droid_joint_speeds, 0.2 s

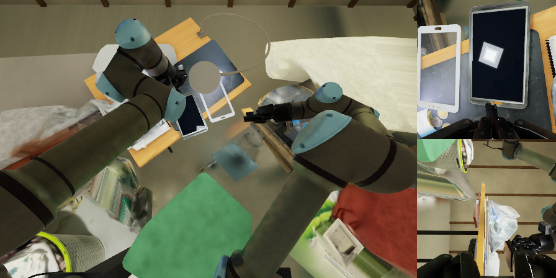R joints 58 -25 65 -41 -39 -88, 621 -291 11, -12 99 0, 0 0 100, 40. L joints 59 -50 79 -131 -99 -52, 702 -12 86, 9 -24 -97, -34 91 -26, 0. Camera 278 -112 779, 31 -2 -95, -2 -100 2

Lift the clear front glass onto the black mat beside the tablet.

done
